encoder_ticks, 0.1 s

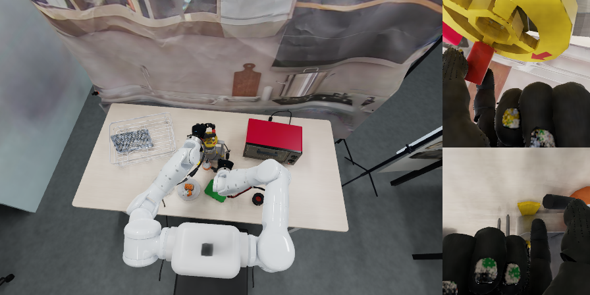R joints -4 -83 -50 -91 84 39 -62, 465 5 57, 12 61 -79, -85 47 24, 30, tips -9 -135 194, -1 -177 190, -4 -127 90, 6 -125 86, 10 -127 69. L joints 59 -68 -52 -93 39 29 -10, 596 33 263, 23 -78 -58, 96 28 0, 17, tips -19 145 188, -16 164 178, -11 134 94, -1 132 79, 10 126 67. Camera -47 -36 1305, 46 2 -89, 7 -100 1
2002,1103,1483,1013,3009,2497,1341,30,-9,-135,194,-1,-177,190,-4,-127,90,6,-125,86,10,-127,69,2718,1273,1451,993,2489,2380,1931,17,-19,145,188,-16,164,178,-11,134,94,-1,132,79,10,126,67

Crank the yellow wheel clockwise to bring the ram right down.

2002,1103,1483,1013,3009,2497,1341,32,-8,-135,193,-1,-177,190,-4,-127,90,6,-125,86,10,-126,69,2732,1272,1463,966,2495,2394,1928,0,-19,145,188,-16,164,178,-11,134,94,-1,132,79,10,126,67
